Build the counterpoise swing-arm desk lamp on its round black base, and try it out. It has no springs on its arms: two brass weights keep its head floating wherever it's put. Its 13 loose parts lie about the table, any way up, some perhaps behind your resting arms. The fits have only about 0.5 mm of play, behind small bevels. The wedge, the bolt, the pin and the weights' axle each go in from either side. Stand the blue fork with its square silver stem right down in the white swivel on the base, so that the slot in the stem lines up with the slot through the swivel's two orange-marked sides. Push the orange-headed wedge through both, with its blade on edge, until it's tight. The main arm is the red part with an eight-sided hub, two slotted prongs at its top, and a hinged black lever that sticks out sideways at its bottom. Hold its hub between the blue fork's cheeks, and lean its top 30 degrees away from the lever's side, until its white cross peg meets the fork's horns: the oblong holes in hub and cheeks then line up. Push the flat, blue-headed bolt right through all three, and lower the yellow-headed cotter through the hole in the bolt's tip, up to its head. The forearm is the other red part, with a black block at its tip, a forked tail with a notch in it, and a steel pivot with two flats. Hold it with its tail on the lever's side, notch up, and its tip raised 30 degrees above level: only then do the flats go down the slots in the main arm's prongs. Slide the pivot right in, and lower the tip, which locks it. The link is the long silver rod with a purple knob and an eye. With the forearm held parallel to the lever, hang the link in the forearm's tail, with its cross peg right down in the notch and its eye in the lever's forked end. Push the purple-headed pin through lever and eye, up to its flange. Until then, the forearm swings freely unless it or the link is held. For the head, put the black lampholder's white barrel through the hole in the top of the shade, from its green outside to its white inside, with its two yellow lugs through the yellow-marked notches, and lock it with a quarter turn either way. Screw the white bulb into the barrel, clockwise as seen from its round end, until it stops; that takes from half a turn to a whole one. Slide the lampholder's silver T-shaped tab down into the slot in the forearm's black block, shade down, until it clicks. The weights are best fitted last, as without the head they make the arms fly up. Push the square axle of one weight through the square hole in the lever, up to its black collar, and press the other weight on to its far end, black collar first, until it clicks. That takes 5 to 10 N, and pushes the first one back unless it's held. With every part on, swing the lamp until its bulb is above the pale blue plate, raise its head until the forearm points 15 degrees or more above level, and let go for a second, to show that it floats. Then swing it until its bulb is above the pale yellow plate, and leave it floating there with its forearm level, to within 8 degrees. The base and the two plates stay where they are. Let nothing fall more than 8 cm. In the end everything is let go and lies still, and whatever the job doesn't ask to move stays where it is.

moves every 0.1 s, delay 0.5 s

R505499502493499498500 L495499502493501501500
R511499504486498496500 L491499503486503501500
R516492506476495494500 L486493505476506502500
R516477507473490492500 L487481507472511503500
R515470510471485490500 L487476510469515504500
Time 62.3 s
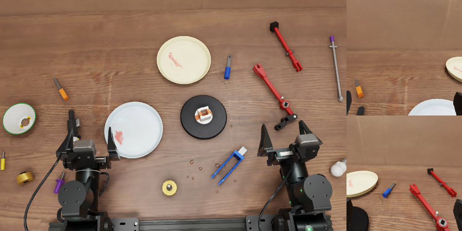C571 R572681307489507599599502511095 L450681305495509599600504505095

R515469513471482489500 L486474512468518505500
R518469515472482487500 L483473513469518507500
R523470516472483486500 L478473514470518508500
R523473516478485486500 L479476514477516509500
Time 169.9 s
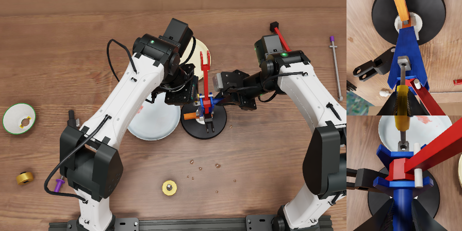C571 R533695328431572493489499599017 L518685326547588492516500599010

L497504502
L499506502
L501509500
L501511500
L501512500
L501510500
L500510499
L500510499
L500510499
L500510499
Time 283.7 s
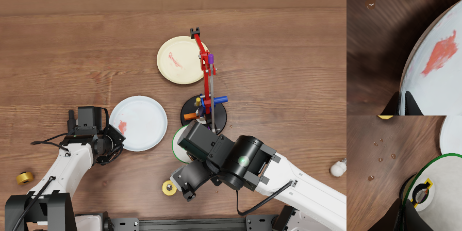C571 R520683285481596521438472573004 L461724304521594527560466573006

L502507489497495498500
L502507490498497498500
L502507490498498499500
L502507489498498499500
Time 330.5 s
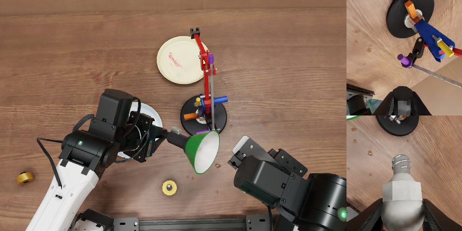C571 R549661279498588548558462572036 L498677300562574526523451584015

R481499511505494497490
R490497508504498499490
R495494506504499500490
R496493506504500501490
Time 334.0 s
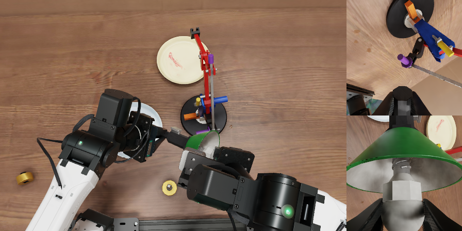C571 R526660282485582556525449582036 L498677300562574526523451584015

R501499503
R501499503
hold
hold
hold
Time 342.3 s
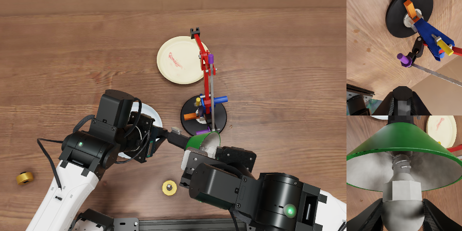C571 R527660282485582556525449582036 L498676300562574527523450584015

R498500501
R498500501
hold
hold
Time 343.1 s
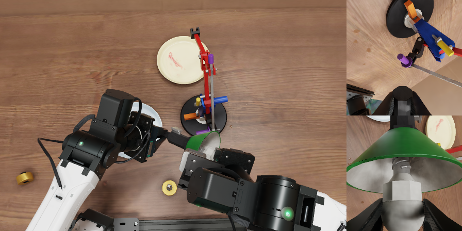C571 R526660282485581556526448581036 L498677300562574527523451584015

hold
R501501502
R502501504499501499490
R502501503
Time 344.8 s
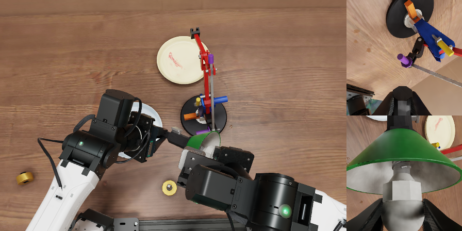C571 R526660283486581556526448581036 L498677300562574527523451584015

R497502502
R494503503
R492504503
R492505503
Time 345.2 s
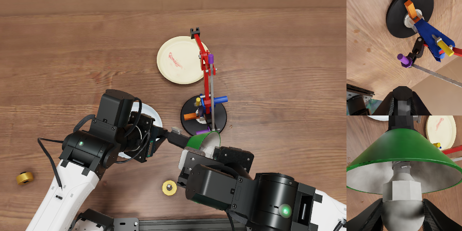C571 R526660282486582556526449582036 L498677300562574527523451584015

R493504503
R493503503
R494503502
R496502501
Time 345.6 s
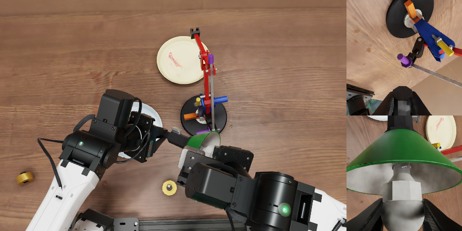C571 R526660283486582556526449582036 L498677300562574527523451584015

R496502501
R496502501
R496502500
R497502500
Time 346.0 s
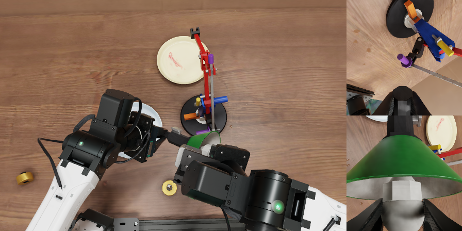C571 R524661284487582556526448582036 L498677300562574527523451584015

R498502500
R498502500
R498502500
R498502500
R499502500
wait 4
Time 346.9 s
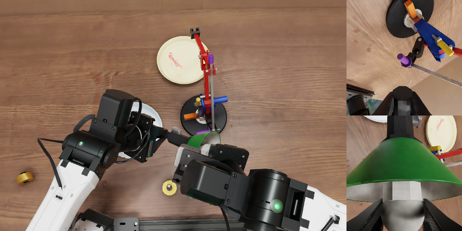C571 R524661284487582556526448582036 L498677300561574527523451584015

R499501499490505506490
R497502498480510513490
R495501496467517521490 L501499499
R494499493459521526490 L502497498
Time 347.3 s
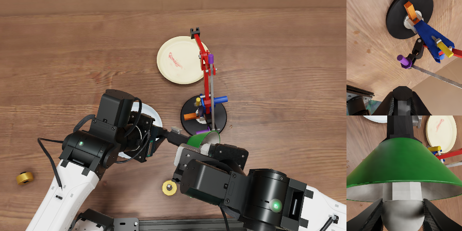C571 R524662284486582556526448582036 L498677300561575527523451584015

R494497491453523528490 L502497497
R495497489451524529490 L503497496500503498490
R494496489451524529490 L503497496500503498490
R494495489450524529490 L503497496500503498490
R494494490450525529490 L503498497
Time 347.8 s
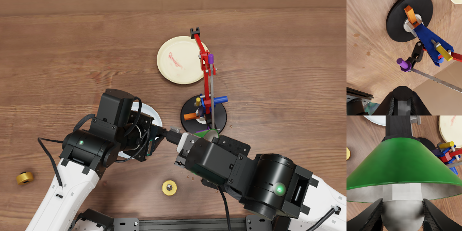C571 R523663285478591535545477586036 L497677301559575528522451585015

R493495491449525529490 L502498498
R493495492449525529490 L501499498
R493494494448525529490 L501499498
R494493496448525529490 L501499499
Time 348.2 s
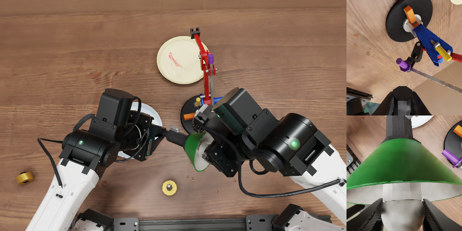C571 R523663285457590502563528573036 L497677301560575528522451585015

R495493498447524529490 L501498499
R497492498450522527490 L502498498
R499490496453520524490 L504497497
R501489495459515517490 L506496496499501497490
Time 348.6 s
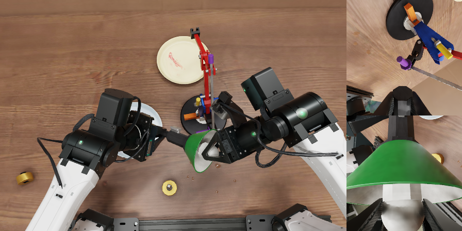C571 R522662283426563476558578523036 L497677301561575527523451584015

R503487491459509511490 L510496494498503496490
R503488491462505507490 L510496494498503496490
R503491492467503504490 L510499494498503497490
R502494492470503501490 L508501494497503498490
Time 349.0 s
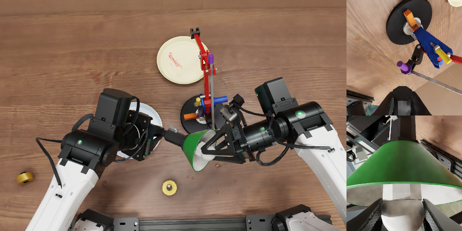C571 R520664285406526479530593480036 L495678302557576530522451584015

R501497495473503499490 L507503496497502499490
R501500498477503497490 L504505498
R500503500481502496490 L503505500
R500504500488502497490 L502506501
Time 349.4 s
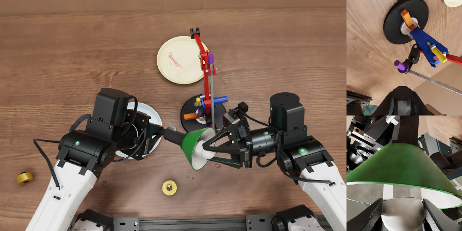C571 R521662285402508483514591462036 L495676302560575530522449583015

R499503501492502498490 L501504502
R499502501494502498490 L500503502
R499503501495502498490 L500503502
R499503501496502499490 L500503502
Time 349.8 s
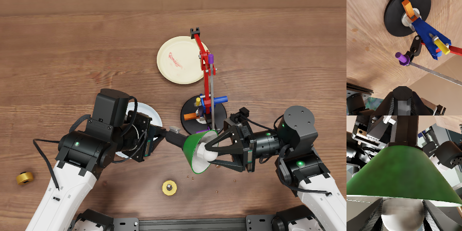C571 R521660283401503483512583446036 L497676300563573526523450584015

R499501501 L500501502
R499502501 L500501502
R499502501 L500501502
R499502501 L500501502
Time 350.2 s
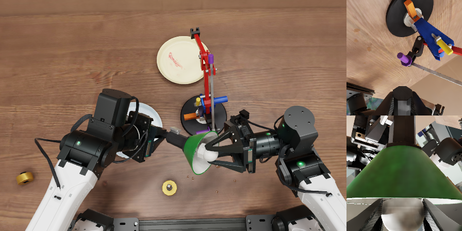C571 R521660283401503484512580441036 L497676300562574526524451584015

R499502501 L500501502
R499502501 L500501502
R499502501 L500501502
R499502501 L500501502
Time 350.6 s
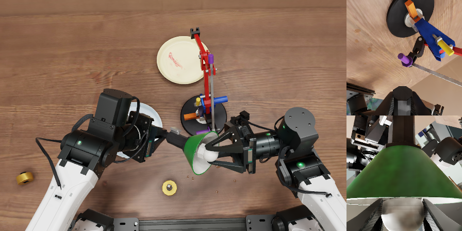C571 R521660283401503484512580441036 L497676300562574526523451584015

R499502501 L499501502
R499502501 L500501502
R499501500500500500490 L499501501
R500500500 L498500500500500500490
R500501500500500500526
R500501500500500500526
R500501500500500500522
L494501503
L494501503
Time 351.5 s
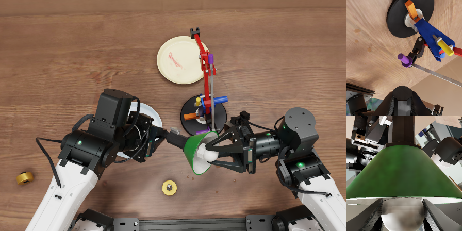C571 R521660283401503484512580441036 L497676300562574526523451584015

L495501503
R502500498509501500500 L495501503
R504499497519502501500 L496501502
R504493497545504502500 L497501501
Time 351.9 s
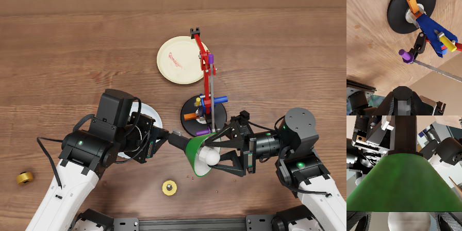C571 R521660284401503484511580441060 L499676299564573524524451584015

R504487500565505502500
R503486502580505501500
R501485505588504499500
R501486506589502496500
R500487506588500493500
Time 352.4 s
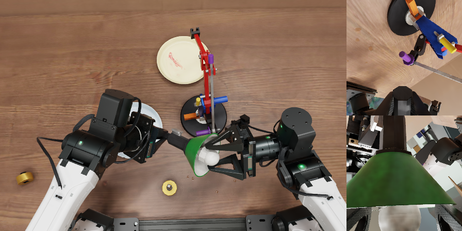C571 R522663281401505485513582444060 L498676299562574525525451583015

R500487506587498491500
R500487506586496488500
R500487506584494486500
R500487506584493483500
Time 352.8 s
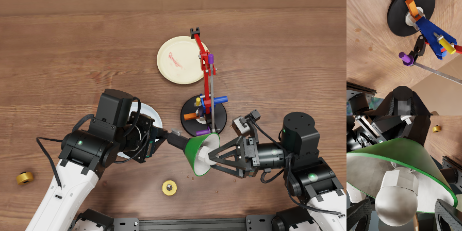C571 R523663280401513495513599500060 L498676300562574525525451584015

R501487506582491481500
R501487507581490479500
R500485508579488477500
R500487508577487475500
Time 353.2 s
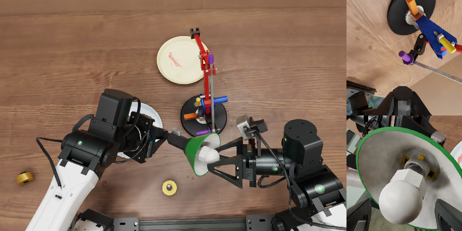C571 R523663281404525509523561576060 L498676299563574525524451584015

R501487508576486473500
R501486508575485471500
R501487509573484469500
R501488510571484467500
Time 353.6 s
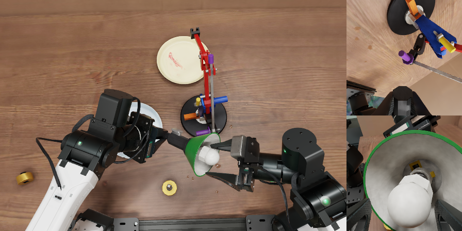C571 R523663281408533519519497598060 L498676299563573525524451584015

R501489510563486470500
R501489511555488472500
R501490511543491478500
R500490510534493482500
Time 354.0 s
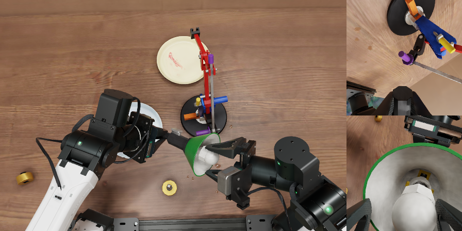C571 R521663281414541530492432572060 L498676299563574525524451584015

R501489508522496489500
R501488506514498494500
R500487504508499498500 L502499499
R499487502505499500500 L502499499
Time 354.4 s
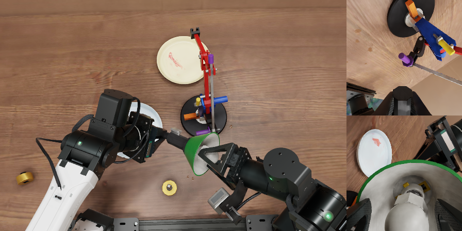C571 R520664282421546542456411515060 L498676300562574526524451584015

R499487501504499501500 L502499499
R499487501503499502500 L502499499
R499488500
R499491500
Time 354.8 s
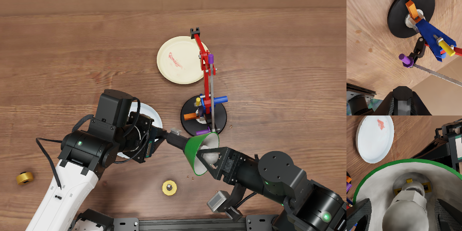C571 R521664284425547546447415499060 L497677300562574526524451584015

R499495500
R500498500
hold
hold
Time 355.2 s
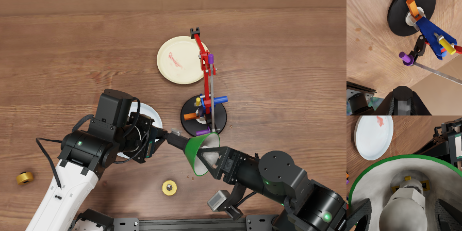C571 R520663284425546547447415497060 L498676299563574525524451584015

R502498498500500502500
R504497495501499503500
R504497495501499503500
R502500496
R501504497
R501505498
R501505498
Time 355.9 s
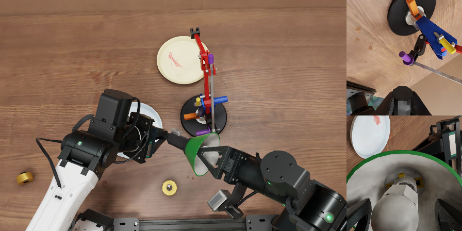C571 R521661284424544548448415496060 L498676299563574525524451584015

R501505498
R501505498
R500506499
R500507499
R500507500
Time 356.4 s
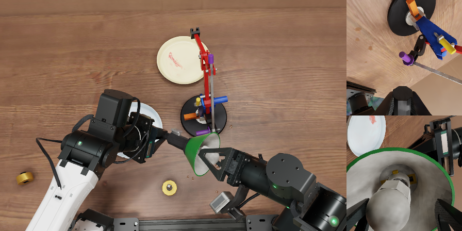C571 R521659283423542548450414494060 L498676299563574525524451584015

R500504500
R500502500
hold
hold
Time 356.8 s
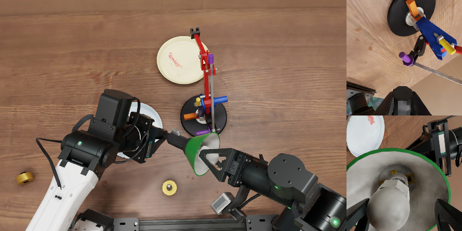C571 R521659283422541547450413494060 L498676299562574525524451584015

R500500501500500500495
R500500501500500500495
R500500500500500500495
R500500500500500500495
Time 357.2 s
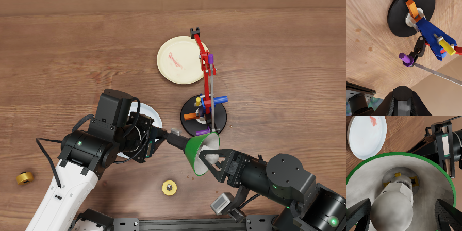C571 R521660282422542547450414495060 L498677300562574525524451584015

R500500500500500500495
R500500500500500500495
R500500500500500500495
R500500500500500500495
R500500500500500500495
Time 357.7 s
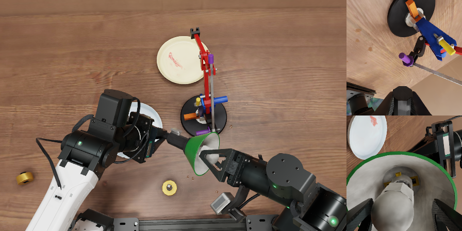C571 R521660283423542547450414495053 L498677300562574525524451584015

R500500500500500500495
R500500500500500500495
R500500500500500500495
R500500500500500500495
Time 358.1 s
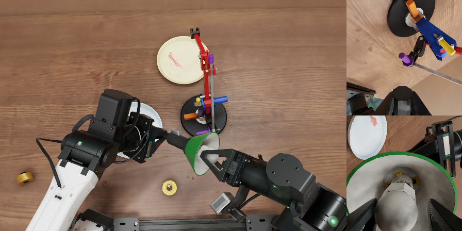C571 R521661283423542547450414495046 L498676300562574525524451584015

R500500500500500500495
R500500500500500500495
R500500500500500500495
R500500500500500500495
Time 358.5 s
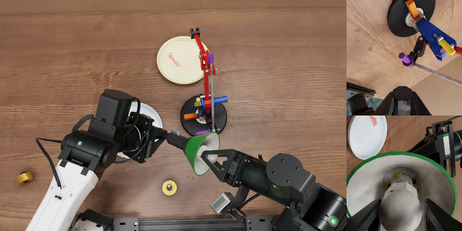C571 R521661283423542547450414495040 L498676300562574525524451584015

R500500500500500500507
hold
hold
hold
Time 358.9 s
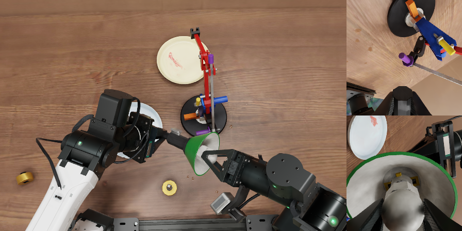C571 R521661283423542547450414495036 L498676300562574525524451584015

R499501501489505506500
R499502502479511512500
R498503502463519521500
R498503502452525527500
